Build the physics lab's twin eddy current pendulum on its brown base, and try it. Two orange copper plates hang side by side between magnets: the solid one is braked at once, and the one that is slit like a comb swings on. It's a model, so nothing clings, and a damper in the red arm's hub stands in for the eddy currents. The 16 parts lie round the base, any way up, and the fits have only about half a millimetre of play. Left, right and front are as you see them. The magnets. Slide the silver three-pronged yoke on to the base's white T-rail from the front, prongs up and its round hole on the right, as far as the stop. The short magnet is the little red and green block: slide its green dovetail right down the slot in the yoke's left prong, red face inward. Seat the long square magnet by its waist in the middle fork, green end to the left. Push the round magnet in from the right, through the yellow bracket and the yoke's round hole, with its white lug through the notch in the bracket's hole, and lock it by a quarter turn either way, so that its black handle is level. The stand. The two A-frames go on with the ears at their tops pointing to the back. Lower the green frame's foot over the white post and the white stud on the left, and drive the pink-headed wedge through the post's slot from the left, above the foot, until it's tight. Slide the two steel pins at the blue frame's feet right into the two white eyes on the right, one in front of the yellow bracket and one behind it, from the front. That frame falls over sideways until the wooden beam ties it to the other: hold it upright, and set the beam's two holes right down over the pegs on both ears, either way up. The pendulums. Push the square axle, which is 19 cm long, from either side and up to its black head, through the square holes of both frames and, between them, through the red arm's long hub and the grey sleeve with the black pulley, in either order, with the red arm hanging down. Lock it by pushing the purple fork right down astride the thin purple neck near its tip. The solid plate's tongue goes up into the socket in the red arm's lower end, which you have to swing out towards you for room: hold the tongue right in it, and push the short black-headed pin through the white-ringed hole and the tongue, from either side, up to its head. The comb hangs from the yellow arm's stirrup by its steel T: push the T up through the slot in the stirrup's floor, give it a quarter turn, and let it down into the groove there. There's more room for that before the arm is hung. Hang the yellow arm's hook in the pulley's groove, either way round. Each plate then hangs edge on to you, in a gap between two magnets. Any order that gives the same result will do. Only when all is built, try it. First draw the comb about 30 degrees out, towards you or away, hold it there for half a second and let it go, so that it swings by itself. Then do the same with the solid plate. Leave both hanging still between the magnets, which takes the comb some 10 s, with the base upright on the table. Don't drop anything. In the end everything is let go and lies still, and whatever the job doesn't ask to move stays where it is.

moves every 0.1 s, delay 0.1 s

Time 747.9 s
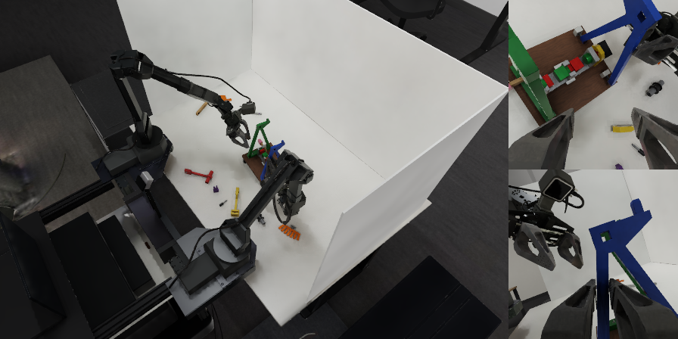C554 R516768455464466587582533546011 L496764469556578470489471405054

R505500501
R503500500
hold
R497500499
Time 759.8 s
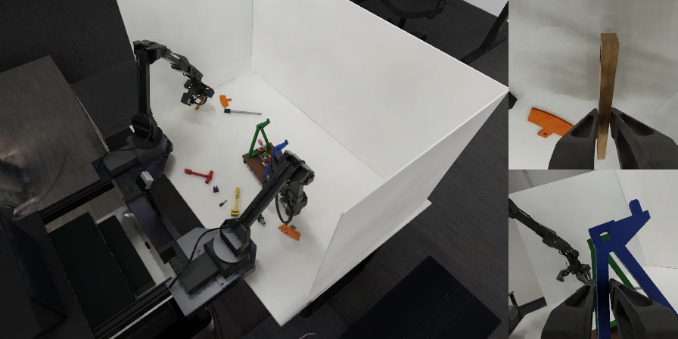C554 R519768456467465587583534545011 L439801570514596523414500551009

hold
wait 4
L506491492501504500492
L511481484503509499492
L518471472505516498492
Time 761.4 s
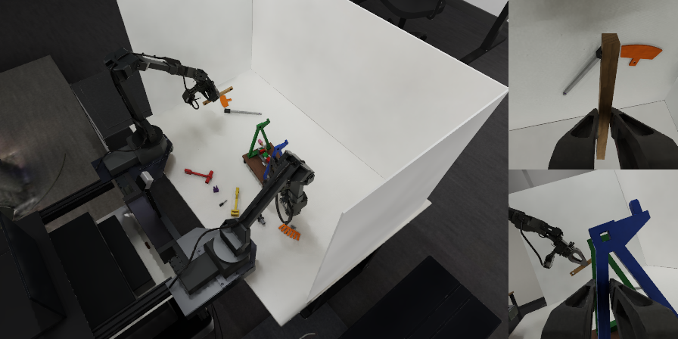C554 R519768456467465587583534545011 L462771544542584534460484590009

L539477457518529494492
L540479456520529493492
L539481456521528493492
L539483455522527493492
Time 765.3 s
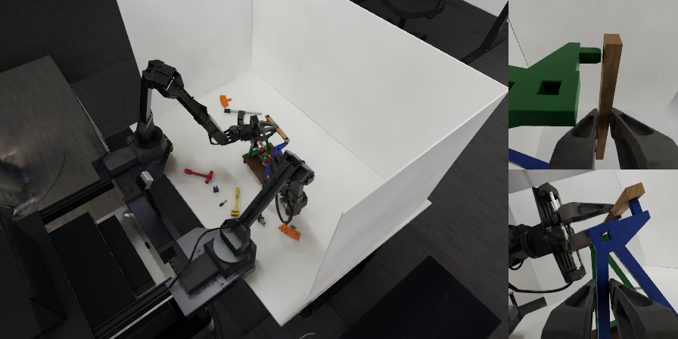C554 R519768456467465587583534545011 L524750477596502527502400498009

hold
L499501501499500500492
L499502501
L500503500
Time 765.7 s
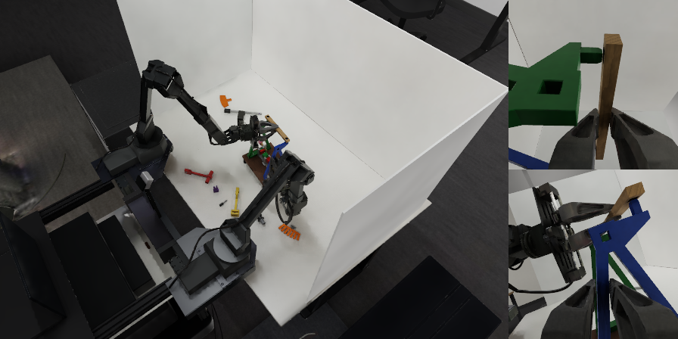C554 R519768456467465587583534545011 L524750477596502527502400499009

L500504500
L500504500
L500504499
L500505499
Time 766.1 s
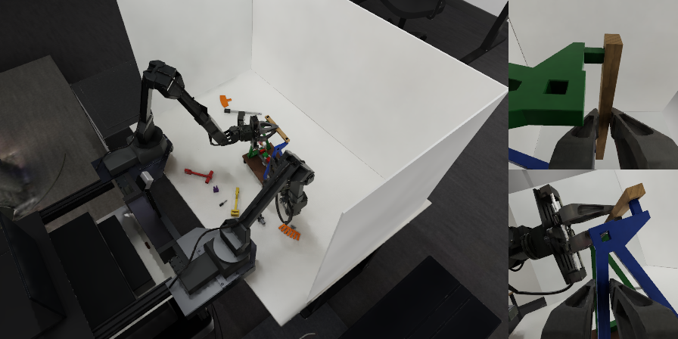C554 R519768456467465587583534545011 L524750477596501527501400500009

L500505500
L499505500
L499505499
L499505499
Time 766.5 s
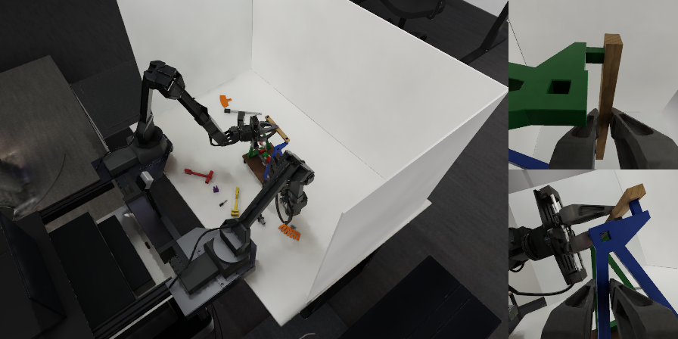C554 R519768456467465587583533545011 L525750477596501527501400500009

L499505499
L499505499
L500504499
L500503499
L500504499
L500504499
L499503499
L499503499
L499503499
L499503499
L499503499
L499503499
L499501500
L499498500501501502492
L500498499
hold
L500500499
L499500497501500499492
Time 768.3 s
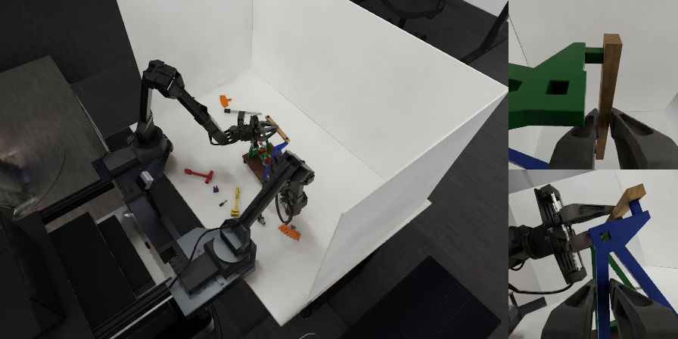C554 R519768456467465587583533545011 L525750477596502527502400500009

L499500498
L498501498500500500492
L498500499
L498501500500501501492
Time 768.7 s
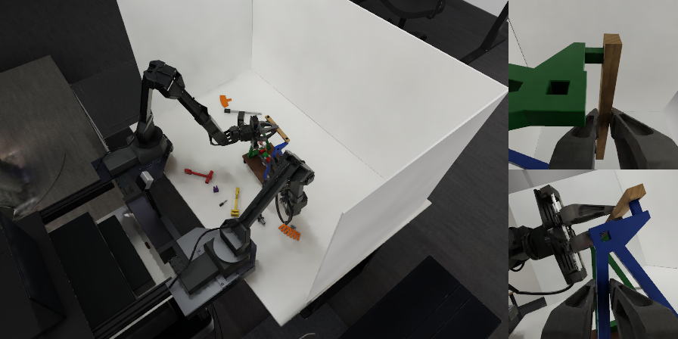C554 R519768456467465587583533545011 L525750477596501527502400499009

L500501500
L501501500501500501492
L500501499
L500502498501500500492
L499501498
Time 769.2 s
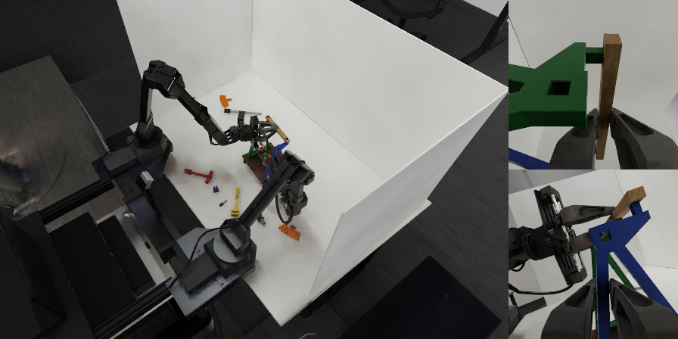C554 R519768456467465587583534545011 L525751477596502526502400499009

L498501498499501499492
L497501499499500500492
L497497500
L499497500
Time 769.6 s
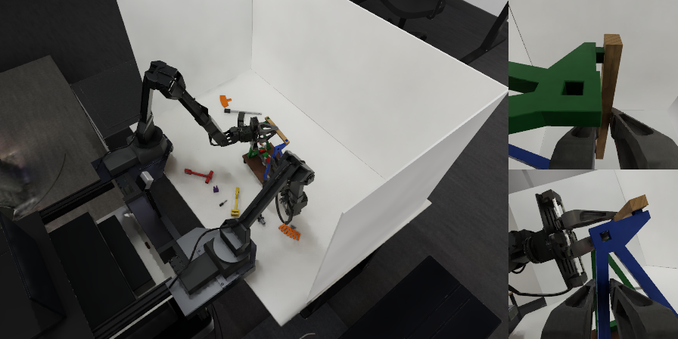C554 R519768456467465587583533545011 L524752477596503526504400499009

L500496499
L500495499
L500494499
L499494499
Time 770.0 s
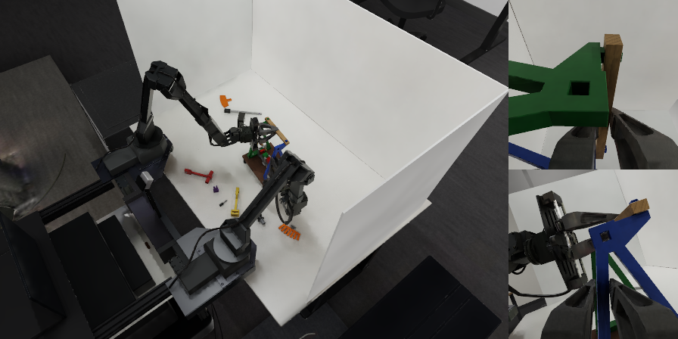C554 R519768456467465587583533545011 L524753477596504526504400499009

L499494499
L500494499
L500494500
L500495499
L500494499
L500495500
L500495500
L500496500
L500497500
L500497499
L500497499
L500498499
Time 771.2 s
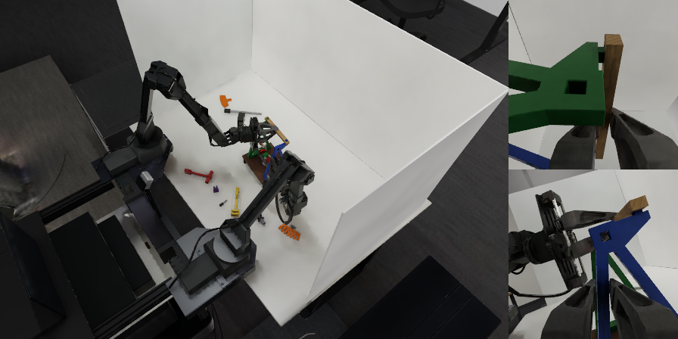C554 R519768456467465587583533545011 L524752477596503526503400499009

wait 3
L500503500
L500506500
L500507500
L500508499
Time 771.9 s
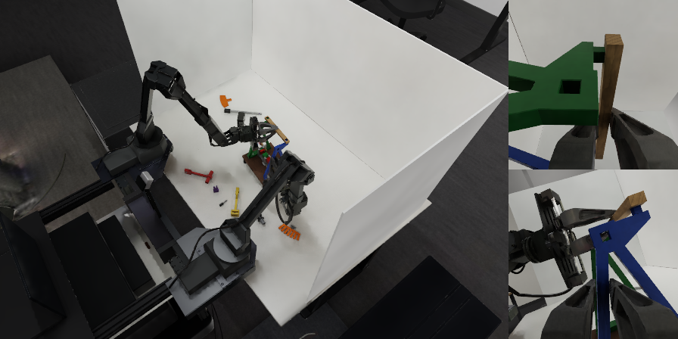C554 R519768456467465587583533545011 L524751477596501527501400500009

L500509499
L500509499
L500509499
L500509499
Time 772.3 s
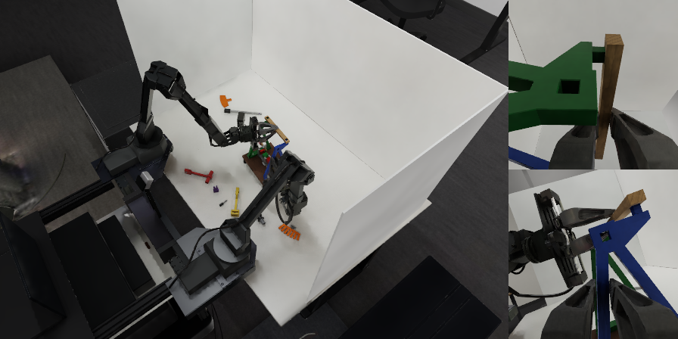C554 R519768456467465587583533545011 L524751477596501527501400500009

L500510499
L501508499
L500506500
L500503499
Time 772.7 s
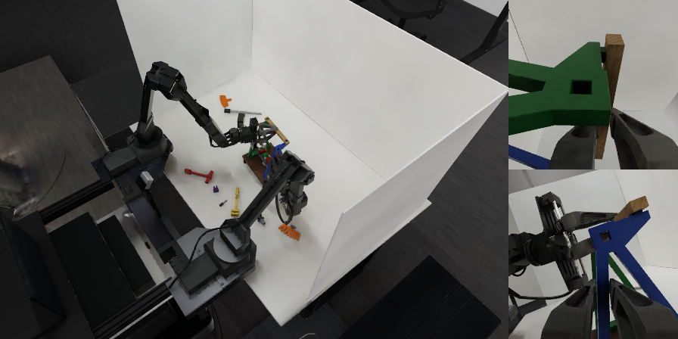C554 R519768456467465587583533545011 L524753477596501527501400499009

L500502499
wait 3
L500502501499500500492
L500503501
L500502500
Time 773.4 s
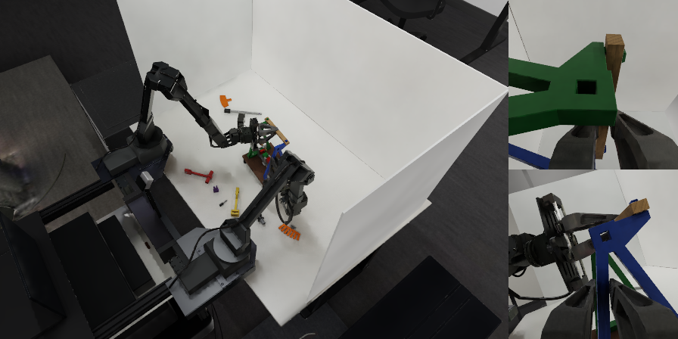C554 R519768456467465587583533545011 L524753477596502527502400500009

hold
L500502500
L500502500
L500502500
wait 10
L500502500500500500514
L500502500500500500514
L500502501499500500511
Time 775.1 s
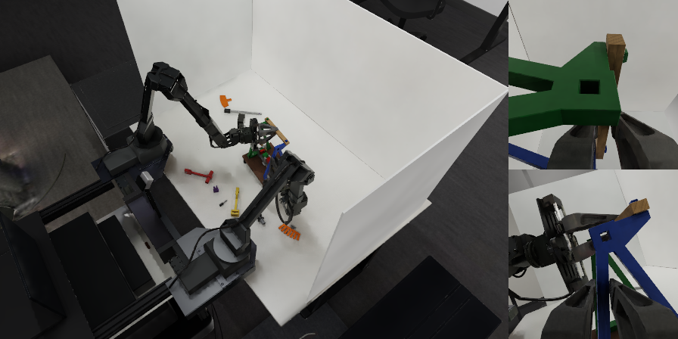C554 R519768456467465587583533545011 L524754477596502526502400500015

L500497502
L499496502
L499497502
L499497502
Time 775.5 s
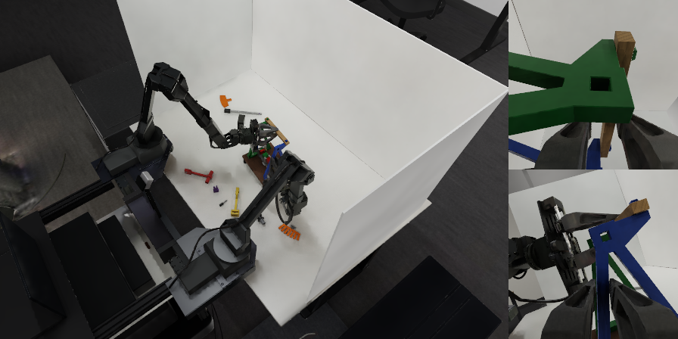C554 R519768456467465587583533545011 L524755477597503526502400501021

L493497501
L486497499
R500500499500501500514 L475496495
R499500500500500499514 L470496494
R500500499500500500511 L476496496
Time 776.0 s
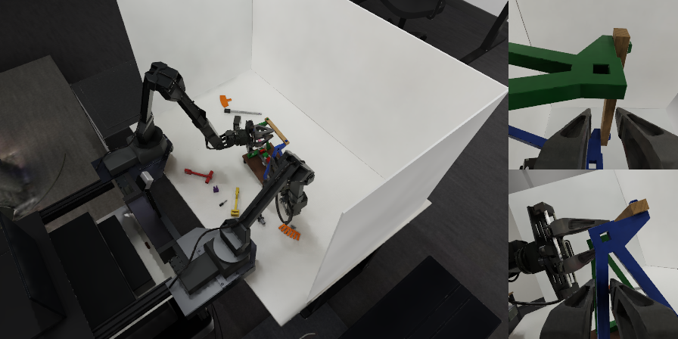C554 R519768456467464587583533545017 L519755475597503525503400501022

R500503493 L488494501
R502506487 L496494504
R504508484 L499494505
R504510484 L500495505
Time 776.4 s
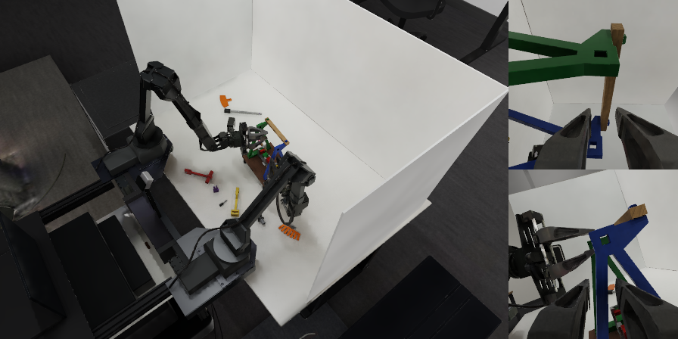C554 R520768454467464587583532545023 L514755473597503525503400501022

R502510486 L500495505
R500510488 L500495505
R499509490 L500496504
R499509490 L500498503
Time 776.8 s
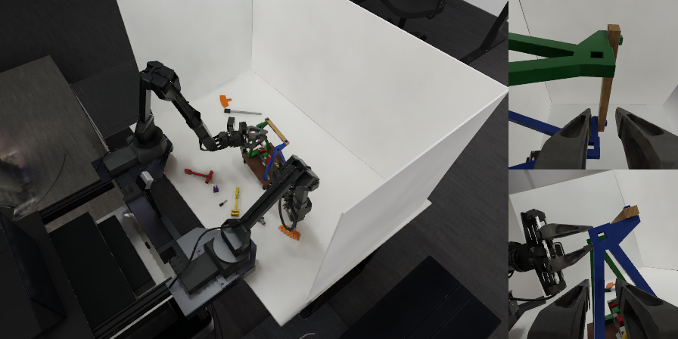C554 R522769450467464587584531545023 L514755473597502525502400501022

R499508490 L500499503
R499508490 L500499502
R498508493
R498506496
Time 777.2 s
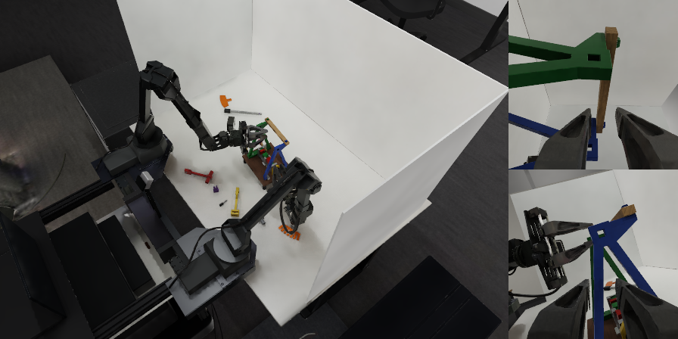C554 R523770448467464587584531545023 L514754474597502526502400501022

R496506498
R497505498
R497505498
R496505498
R497504498
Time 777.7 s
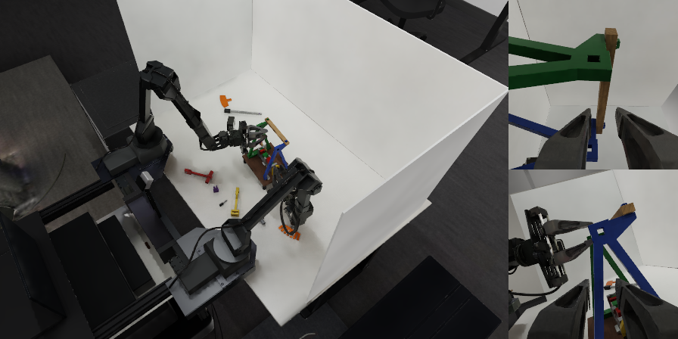C554 R523771447467464587583532545023 L514754474597502526502400501022

R498503498
R499502499
hold
hold
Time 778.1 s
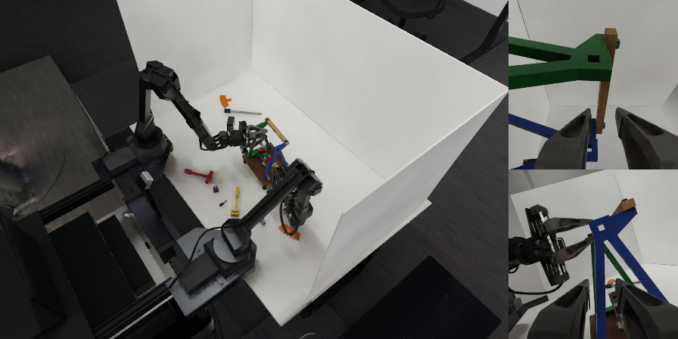C554 R522772447467464587583533545023 L514754474597502526502400501022

hold
R497494500494503499531 L501487501504501505512
R495488499488505499531 L502476501507503509512
R491479500481509497520 L498466508513507515507
R489476501476512496500 L495464513517509520500
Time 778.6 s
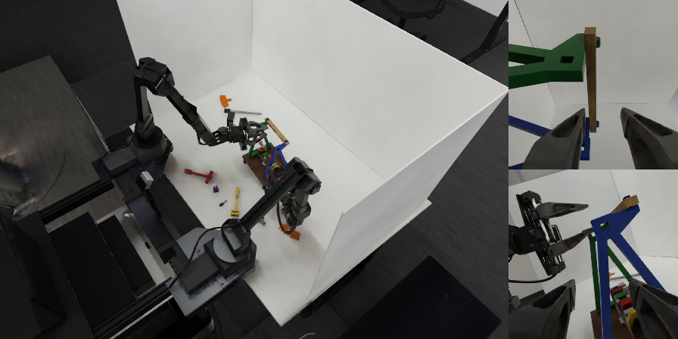C554 R521770447470473592585537538052 L514749474597507524509401494032

R482478502473515497500 L488475521521511524500
R477481503471518498500 L484487524522513527500
R470481505474518501500 L480502529522514527500
R468480505478518504500 L478510531522515526500
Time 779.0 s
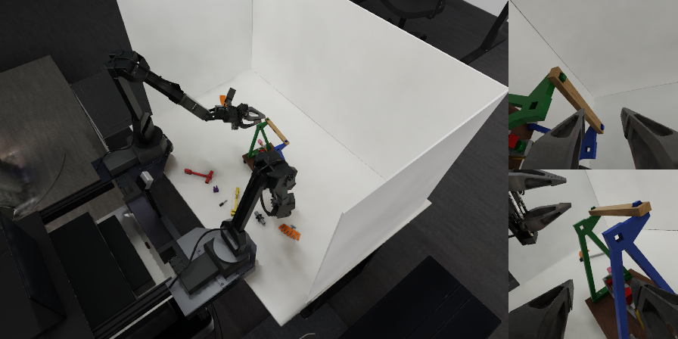C554 R515763447488507599590542508054 L509742482594531516535413465033

R472476513485515509500 L475521534522516526500
R476472521491512512500 L473529536521517527500
R481480523493507512500 L471535539519518525500
R490487518496503507500 L481524526512513516500
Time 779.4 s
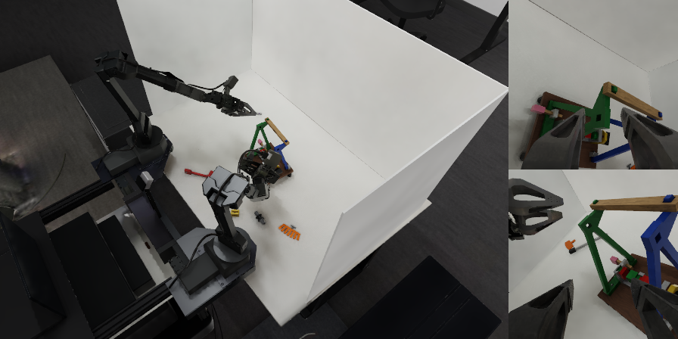C554 R504756451502526596585550484054 L499749494582556511549441435033

R493490518497502506500 L480526527509513515500
R496491514499502504500 L475534532509515517500
R496491512 L470542543511517519500
R499492508 L469543548510517516500
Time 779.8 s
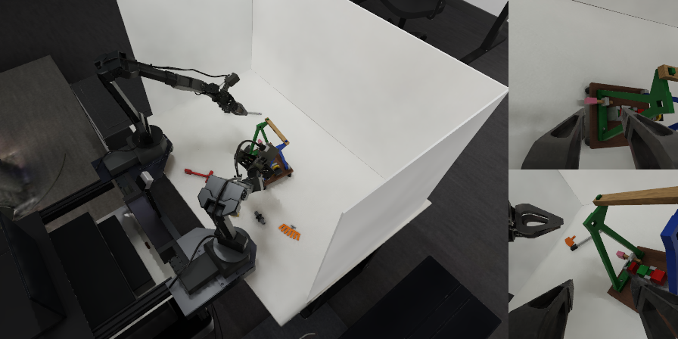C554 R501755454503532595581555479054 L490758506571570507543464417033

R501491508 L469543547508518514500
R500491508 L471540549507516510500
R500492507 L474537551506516507500
R499494506 L478535554506515503500
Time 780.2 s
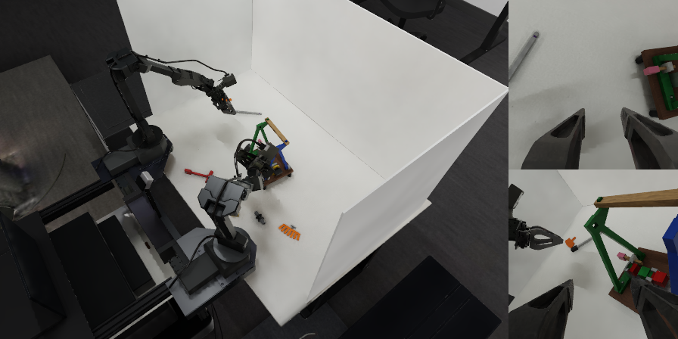C554 R501754455503532595581555479054 L478773523559581502526483405033

R499496504 L479534556505514500500
R500498502 L480535556505513497500
L481535556504513495500
L482537553504511493500
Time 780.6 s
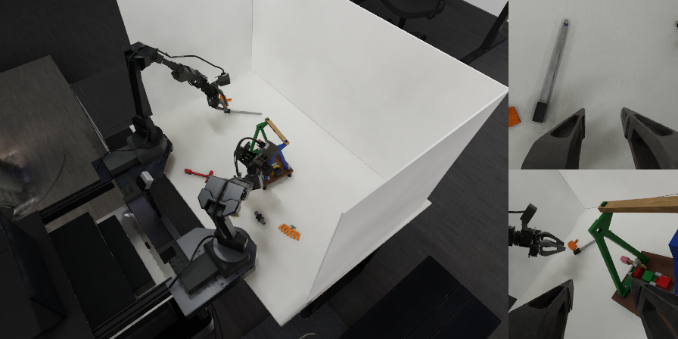C554 R501753456503530595581555480054 L469786541558581498506493400033

L482539550504511491500
L486535541503508490500
L488529533502506491500
L495517519501503494500
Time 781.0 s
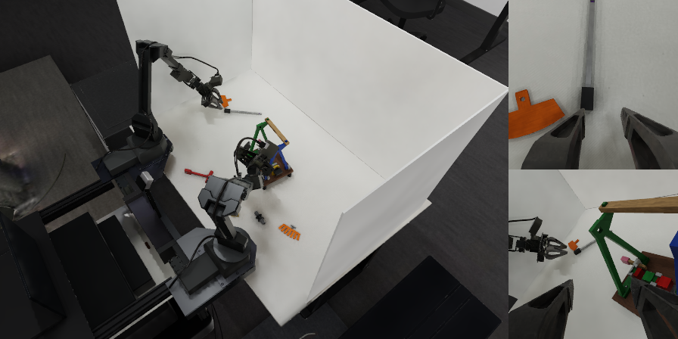C554 R501753456503530595581555480054 L462799557564576494492499400033

L500507509500501496500
L504501503
L504499502
L504499502
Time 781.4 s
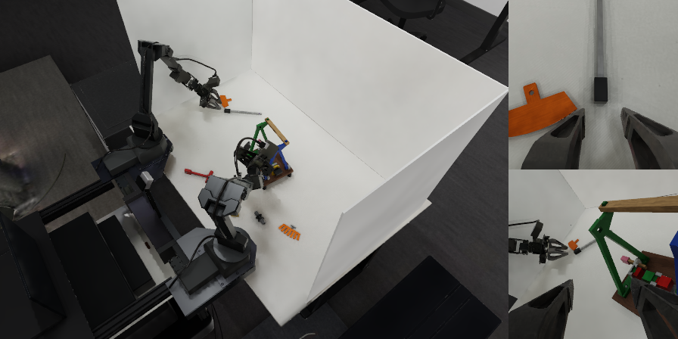C554 R501753456503530595581555480054 L460802560567574494490500401033

L503499502
L502500501
hold
hold
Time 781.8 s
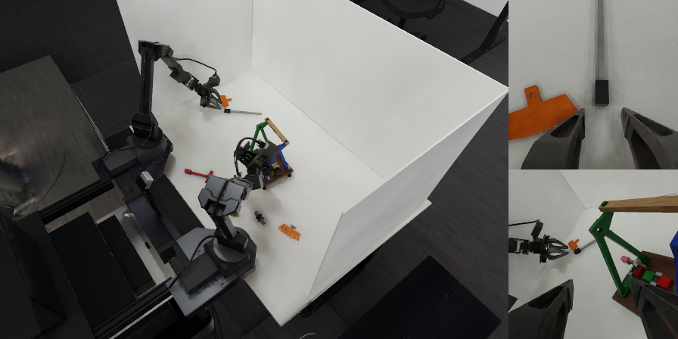C554 R501753456503530595581555480054 L461802560568573493490500401033

hold
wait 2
L506506499
L511511499
L514514498
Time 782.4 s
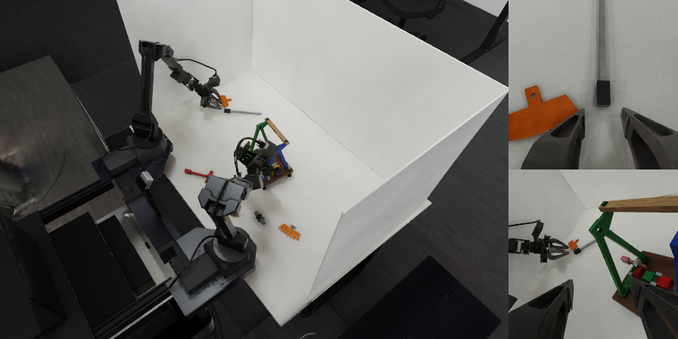C554 R501753456503530595581555480054 L462803561568573493491500400033

L514512496
L511509496
L509507497
L507507498
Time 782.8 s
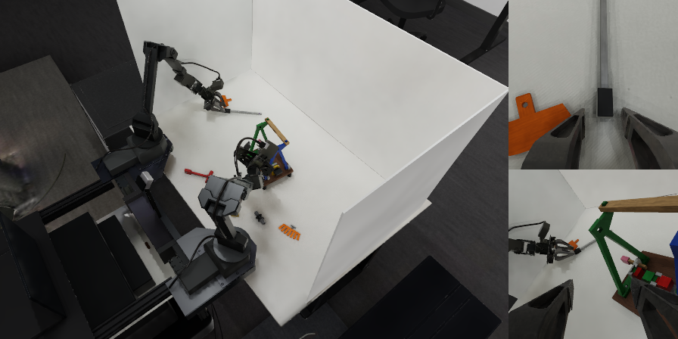C554 R501753456503530595581555480054 L465807560568573493491500400033

L508507498
L508506498
L508506497
L506504497
